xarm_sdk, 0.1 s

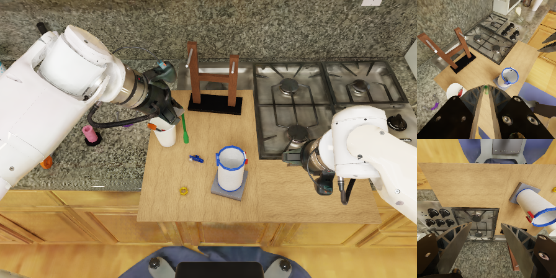R 377 -212 244, 43 0 -91, -1 100 -1, 59. L 449 94 336, 35 -46 -81, -79 -61 0, 7. Camera -3 -2 877, 57 4 -82, 3 -100 -3
right.set_servo_cartesian([377.1, -212.1, 244.0, -179.6, 25.2, -179.0])
right.set_gripper_position(590)
left.set_servo_cartesian([448.6, 94.4, 335.8, 179.9, -35.6, -52.5])
left.set_gripper_position(66)

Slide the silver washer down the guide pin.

right.set_servo_cartesian([377.1, -212.0, 244.2, -179.6, 25.1, -179.0])
right.set_gripper_position(597)
left.set_servo_cartesian([457.5, 132.1, 330.9, 180.8, -35.4, -48.2])
left.set_gripper_position(0)
